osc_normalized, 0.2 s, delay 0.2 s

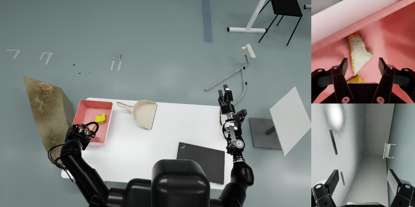R 641 -315 357, 95 19 23, 24 2 -97, 87. L 439 527 32, 44 17 -88, 33 88 33, 64. Camera -16 47 1278, 49 2 -87, 7 -100 2

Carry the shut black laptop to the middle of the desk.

[0.000, 0.000, 0.000, 0.000, 0.000, 0.000, -1.00, 0.001, -0.001, 0.204, 0.000, 0.000, 0.000, -0.48]
